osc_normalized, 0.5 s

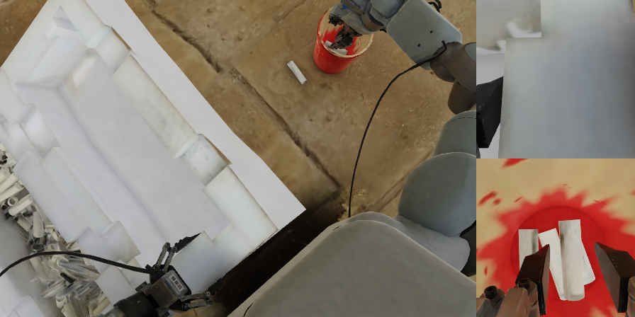R 441 -599 74, 27 10 -96, 35 -94 0, 36. L 179 54 492, -2 -92 -40, -100 3 -2, 82. Camera 143 30 1331, 16 -14 -98, -65 -76 0

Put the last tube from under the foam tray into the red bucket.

[-0.030, -0.023, 0.260, 0.043, -0.087, -0.003, 0.29, 0.000, 0.000, 0.000, 0.000, 0.000, 0.000, -0.40]
